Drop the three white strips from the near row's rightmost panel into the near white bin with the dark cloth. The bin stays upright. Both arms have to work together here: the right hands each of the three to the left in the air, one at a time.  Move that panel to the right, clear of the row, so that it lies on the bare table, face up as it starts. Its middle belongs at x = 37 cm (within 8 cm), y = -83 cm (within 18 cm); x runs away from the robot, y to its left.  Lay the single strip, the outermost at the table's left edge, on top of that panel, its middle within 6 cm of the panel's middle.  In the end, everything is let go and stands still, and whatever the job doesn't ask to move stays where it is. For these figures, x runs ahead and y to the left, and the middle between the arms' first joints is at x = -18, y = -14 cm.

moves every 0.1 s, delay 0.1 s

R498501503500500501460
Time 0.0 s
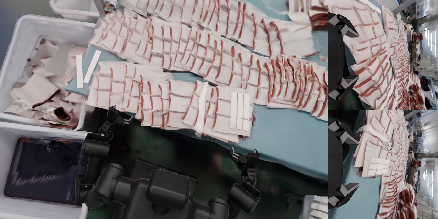C577 R603824273508555583600496494107e560820163 L445829323543559568584502445107e406817211

R497503507499500502460
R493506515499501505460
R491507521499501506460
R488507524499501507460e509506526
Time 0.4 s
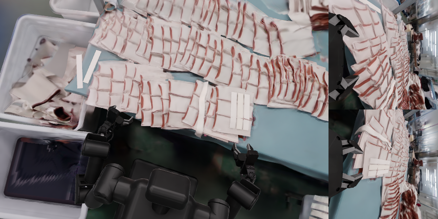C577 R601826276506557582600500492060e562821167 L445829323543559568584502445107e406817211

R489506522499501507469
R493504517499500505485
R494504515499500504500
R494504513499501504500
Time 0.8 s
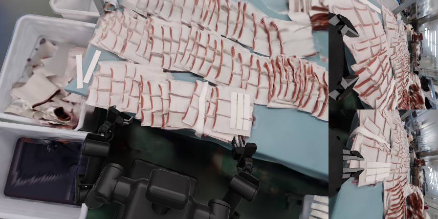C577 R597829284502559581599509491024e564823176 L445829323543559568584502445107e406817211

R495502511500501503500
R496501509500500502500
R497502507500500502500
R498502505
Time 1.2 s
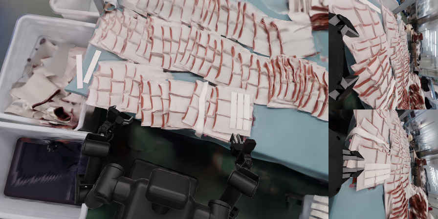C577 R596830288500560580599513490023e564824181 L445829323543559568584502445107e406817211

R497502505499500502500e506499502
R497501506e507499503
R502500505500501501500
R500501504
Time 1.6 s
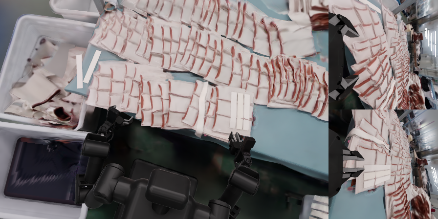C577 R594831290499560580598515490023e565824183 L445829323543559568584502445107e406817211

R499501502
hold
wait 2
R501503506499500500500
R501506512497500500500
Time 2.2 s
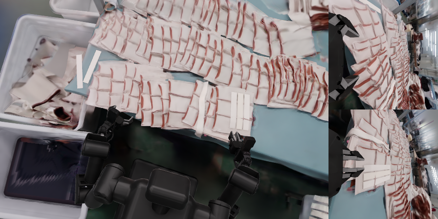C577 R594832291499560580598516489023e565824184 L445829323543559568584502445107e406817211

R502511520496499500500
R503514527495499500500
R502509518497499500500
R500507516498499501500
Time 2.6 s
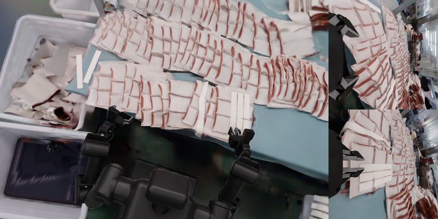C577 R595837298498565576598516489023e568824192 L445829323543559568584502445107e406817211

R502509517497499501500
R502509518497499500500e513495515
R502505511e512496508
R502505507498500500500
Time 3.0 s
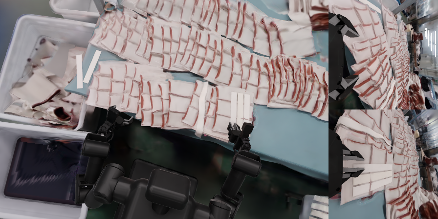C577 R596840304497568573598516489023e571823197 L445829323543559568584502445107e406817211

R501506507
R501506507
R501505506
R501503504499500500500
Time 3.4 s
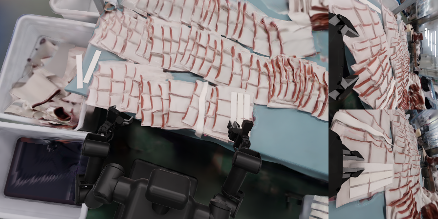C577 R596842307497569572598516489023e573822199 L445829323543559568584502445107e406817211

R500503503e508497500
R501504502e508497497
R503506500
R500506500
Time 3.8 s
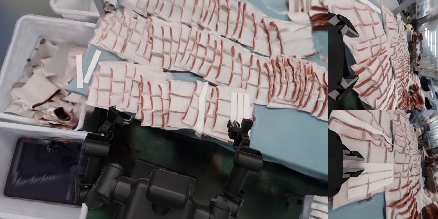C577 R596844308497569572598516489023e575822199 L445829323543559568584502445107e406817211

R500504499499500500477
R500503499500500500477
R500502499500500500487
R500502499499500500492e505498497
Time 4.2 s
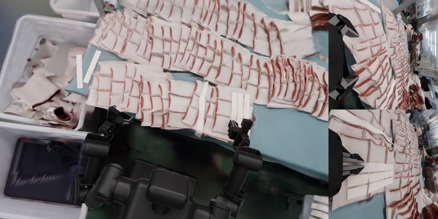C577 R596845309497569572598516489009e575822199 L445829323543559568584502445107e406817211

R500502499499500500492e506498498
R501501499500500500492
hold
hold
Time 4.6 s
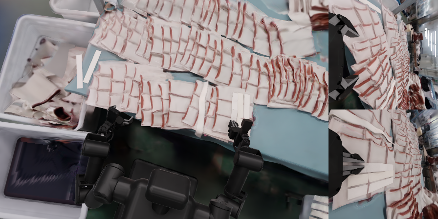C577 R596845308497569572598516489009e576821198 L445829323543559568584502445107e406817211

R499496501
R499491502
R499480504
R500471507
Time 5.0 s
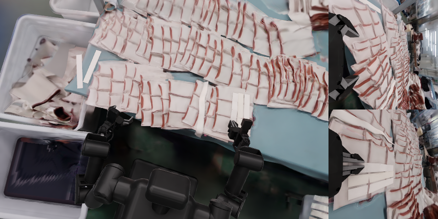C577 R596844308497570571598516489009e577821199 L445829323543559568584502445107e406817211

R500463509e523487515
R500460509e538479511
R506466506e536479508 Le493496500
R505463506e533478512 Le492496500
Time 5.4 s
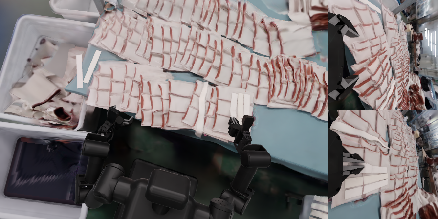C577 R594832311496570571598517490009e583817205 L445829323543559568584502445107e406817211

R504461508501500498492 L497500500
R501463508
R496463509500499499492e521479517
R493464508500498499492e522477515
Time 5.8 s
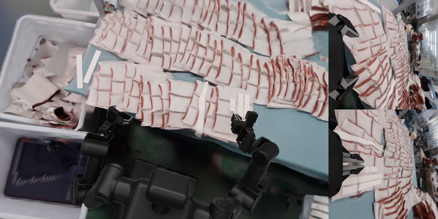C577 R593818313496570572598516490009e593809210 L445829323543559568584502445107e404816211

R496472507
R491474506501498498492
R485471506501497497492e524473504
R489478505501497498492e524474498 Le493496500
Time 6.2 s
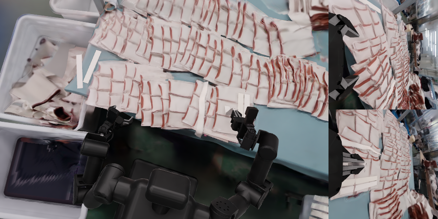C577 R589806316495570572599514493009e599802215 L445829323543559568584502445107e404816211

R487482503500496496492 Le493496500
R478480503500495497492
R473476505501494497492e513476510
R473478504501494497492e513474510
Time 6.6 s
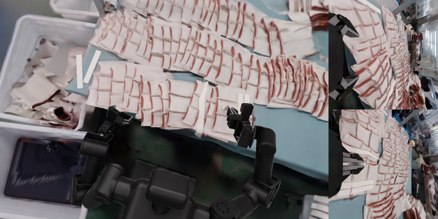C577 R581798317492570571599511500009e606793217 L445829323543559569584503445107e402815211

R472481503500495496492
R469484504500495497492
R466487504501494498492
R466489503501495498492e501485513
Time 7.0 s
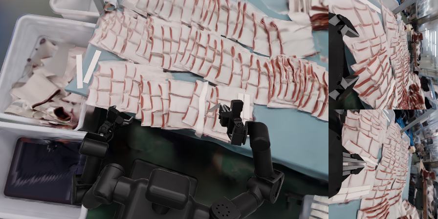C577 R569792319490570571599507507009e608786222 L445829323543559568584502445107e402815211

R465492502500496499492e501485513 Le494496500
R466493501500496498492 Le494496500
R464495502500495499492
R463495502500495500492
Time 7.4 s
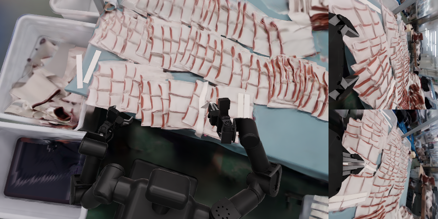C577 R555790320487570570599505514009e606783229 L445829323543559568584502445107e401814211

R464495502500496500492e495488516
R464495502500496499492e496485516
R466494502500495498492
R464495502500495499492
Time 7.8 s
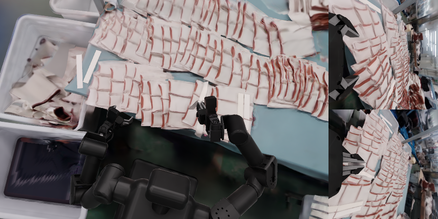C577 R540788321483570569598504520009e603780236 L445829323543559568584502445107e401814211

R465495502500496499492
R465495502500496499492e491484518
R465495502500496500492e492481517 L501499500
R467495502500496498492 L502497501500501499500
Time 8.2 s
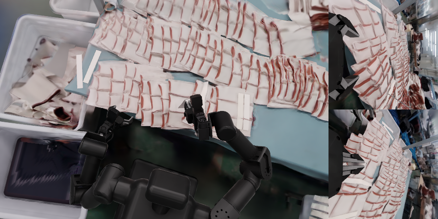C577 R527787322479571568597504526009e598777243 L445829323543559568584502445107e401814211

R465496502500496499492 L505492501501504498500e492495504
R465495502500496499492 L506487502502505498500e490494505
R466496502500496499492e485482517 L506483502503507498460
R465495502500496500492e486478517 L510479502503509497460
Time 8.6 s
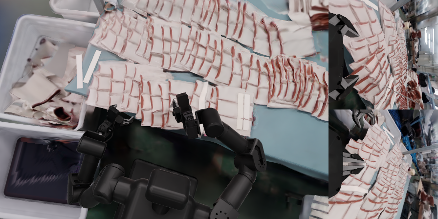C577 R513786323476571567595502532009e591774251 L447826324547557567581501442107e398813213

R467495503500497498492 L512473503504510496460
R466496503500496498492 L514469504505512495462
R466496502499496499492 L514467505505513495474
R466496502499496499492e482477513 L514467505505512495486
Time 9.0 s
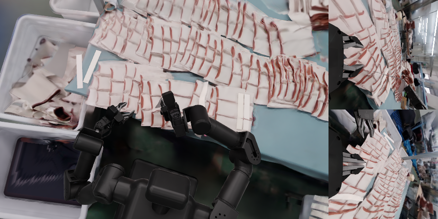C577 R498784324473571565593501538009e583767257 L452816324561550561571500430054e395811218

R468496502500497499492e484474512 L515467505505512494500
R474495503501497499492 L515468505505513494500
R479497502 L516472507504511496500
R483497502500499499492 L518475507504509496500
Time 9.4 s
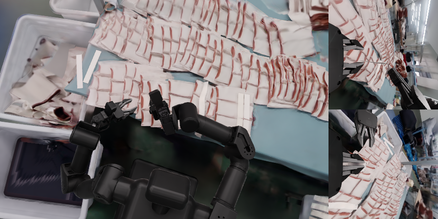C577 R484783325469571563590501543009e576760262 L459803325575541551557499418041e392810226

R488498502e493482504 L522482507503508497500
R492498501500499499492e498480502 L523487509502507497500
R499498502 L524492510501505498500
R501499501 L522497509
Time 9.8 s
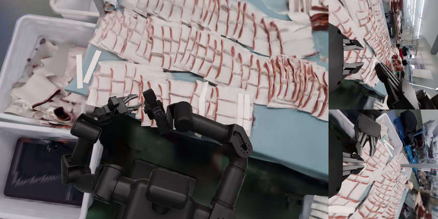C577 R478782325469571563589500545009e572755264 L468795329583535544547500412041e392809238

L517499506
Re503490499 L514500505
Re504488499 L512501505
R503498501 L510501503
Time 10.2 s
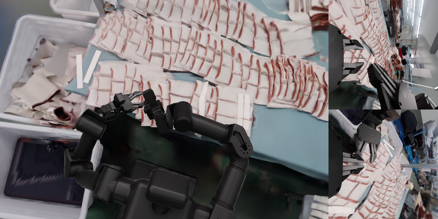C577 R478782325469572562589500545009e572753264 L474794332583535543546501411041e394809244

L508501503
L505501502
L505502501500501500460
Re503489499 L505502502500500500460
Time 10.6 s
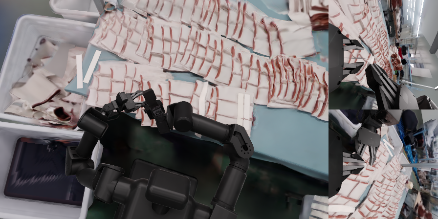C577 R478782325469572563589499545009e572751264 L477794333584534543545500411034e395809246

Re503488499 L506501503500500500473
L505500504500500500491
L503501503500499500491
R498501498 L501502503500499500491
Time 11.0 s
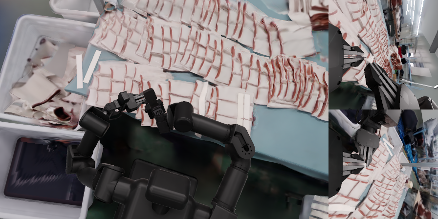C577 R479782326470571563590499544009e573749264 L479794334584534542544500410010e395809247

R498501498 L501502502
R498501498 L500502502
R497500497 L500502502
R497500498 L499501502
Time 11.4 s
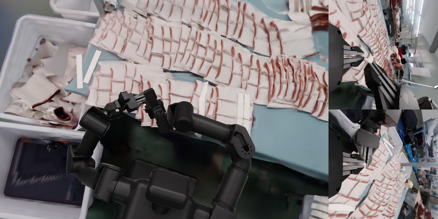C577 R479782326470572563590499544009e573749264 L479795334584534542544500410010e396809248

R497500498 L499501502
R497500498 L499501502
R497499498 L499501502
R498500498 L500501502
R498500498 L500501502
R498500498 L499502501
R497500497 L499502501
R497500497 L499501501
R497499497
R497499497
R497500498499499501515
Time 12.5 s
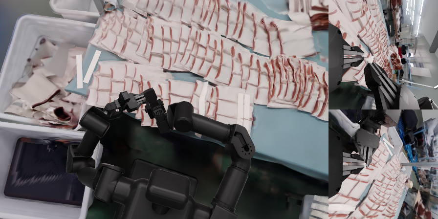C577 R479782326470572563590499544009e573749264 L479795334584534542544500410010e396810248

R497500498499499501515
R499499499500500500511
R503499503
R502499503
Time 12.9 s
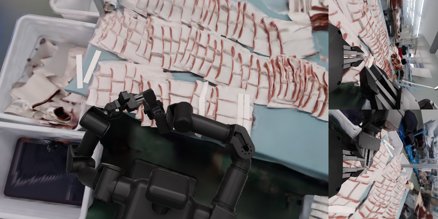C577 R478782325469572562589500545022e573749264 L479795334584534542545500411010e396810248

R502500502
R502500502
R502500501
R503499501
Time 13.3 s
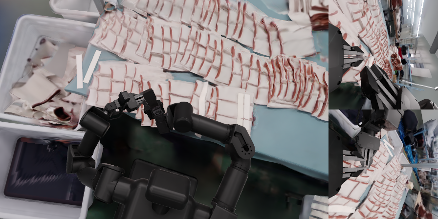C577 R478782325469572562589500545022e573748264 L479795334584534542545500411010e396810248

R507498500 L499500499
R510496498 L497500499500499501491
R515496496 L492502496499498501491
R519497496500500501500 L487502495499496501491
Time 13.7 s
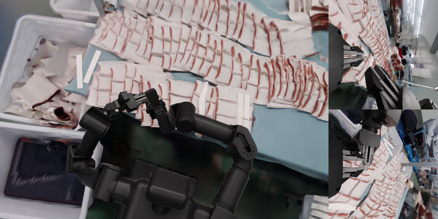C577 R482781325469572562590500544022e576748263 L478795334583535543546500411010e396810247

R525500495500502501500 L481504493498494502491
R528503493e526502487 L477504490498494502491
R530507491499503501500e527505485 L472504488498492502491
R531510491499504501500 L469505487497491502491
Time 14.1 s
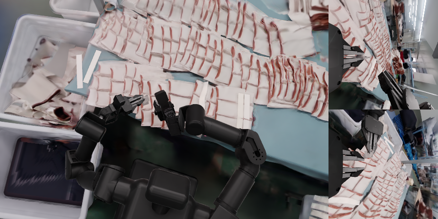C577 R492781323470571563591500542022e585749258 L470796331579538549553500415010e394810241

R530515489499503502500 L467504487497491503491
R531516490500504502500 L465505487497491503491
R531517489499504502500 L465505486498490503492
R530517489499504501500 L466505485497490503492
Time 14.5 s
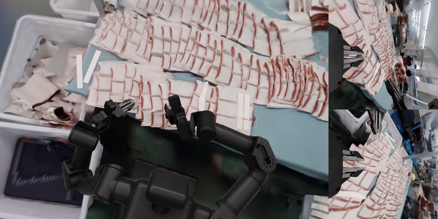C577 R505786319473571565593502537022e596754251 L456798326570543557564499423010e394811231

R530517490499504501500 L467505485497491503492
R530517489499504502500e521519475 L466504486497491503492e494492471
R531517489500504502500e521520473 L465505486497490503492e493490469
R530518488499504502500 L464506486497490503492
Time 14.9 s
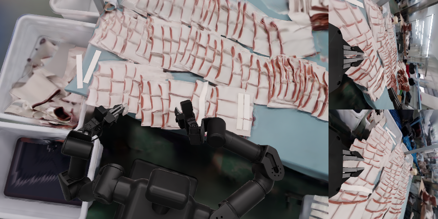C577 R516792316475571566595504532022e604759243 L445799320562547563572498431010e393810221

R530518488499504502500 L465506485497490503492
R531516490499504502500 L466505485497490503492
R531517489499504501500 L465505486497490503492e496486470
R531516490499505501500 L465505486497491503492e495483469
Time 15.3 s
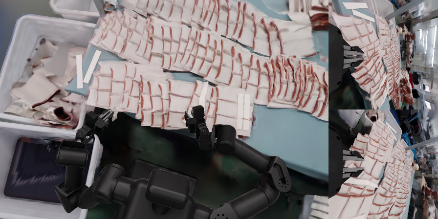C577 R529799312477571567596506526022e612763231 L431801315550552569581499442010e393808210

R530517489499505502500 L464507484496491503492
R531517489500504502500 L466507483497491503492
R531518488499504501500 L467507483497491503492
R531517489499505501500e509506469 L469508482496491502492e502481469
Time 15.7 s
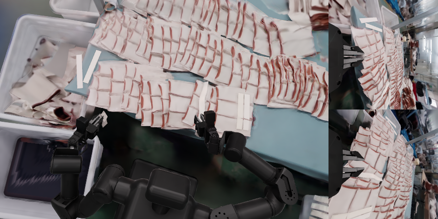C577 R544806308481570569598508519022e618765216 L415804308538557573589500454010e394802197

R530517490499504502500e507505469 L470508481496492501492e503478467
R531518488499504502500 L468510478495492501492
R532517488499505501500 L469511478496492501492
R531517488499505501500 L470510478496492501492
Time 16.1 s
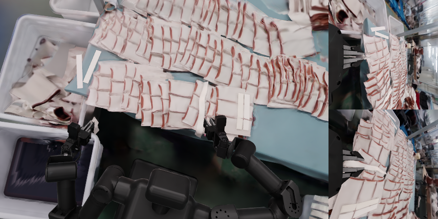C577 R557812304484570570599510513022e621765204 L403807300529561574593499464010e396796186

R530518489499504501500 L471511478496492501492
R530519488498504502500 L471510479496492501492e509481477
R531518489498505502500 L471510478496493500492e508480479
R533518489499505501500 L470510477495493501492
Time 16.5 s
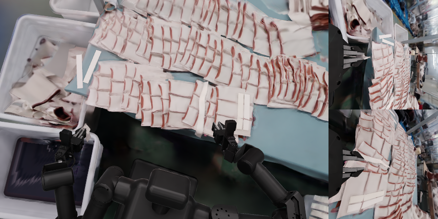C577 R569818301486570570599513507022e622762193 L392811292520565573597498475010e401791177

R532519489499505501500 L470511477495492501492
R532519488499505501500 L471510478496492501492
R532518489499504501500 L471510478496492500492
R533519488498505501500 L471509478496493500492
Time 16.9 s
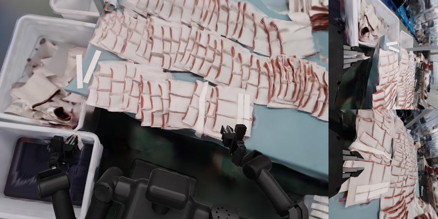C577 R582824297489570571599514501022e622759185 L380815283512570571599498486010e405786171

R532519489499505502500 L470509478496493501492
R531519489499505502500 L470510478496492501492
R530518489498505501500 L471510478496492500492
R527515490499504501500 L472509478496493500492e502487493
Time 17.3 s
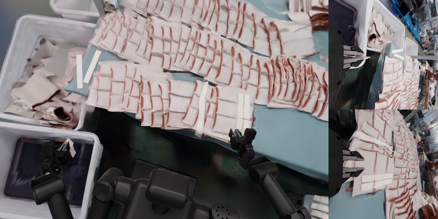C577 R595831293493570571598517494022e622756179 L368819274504573568600498496010e407783168

R522512492 L471509478496493501492e501487493
R518511492499502501500 L471510477496492501492
R512508495 L472511477496492500492
R508506496499502500500 L474510480496493500492
